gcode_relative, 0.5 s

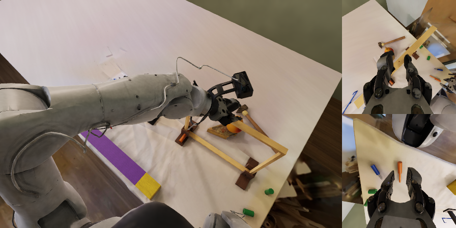R 215 -115 61, -15 -6 -99, -36 93 0, 32. L 541 60 352, 63 -53 -57, -65 -76 0, 25. Camera 177 17 868, 38 33 -86, 66 -75 0

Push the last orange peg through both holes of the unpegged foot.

T1 G91 G1 X-4.3 Y-3.0 Z-34.5 A-0.5 B0.4 C-0.6 S32.5
T2 G91 G1 X0.0 Y0.0 Z0.0 A0.0 B0.0 C0.0 S25.6
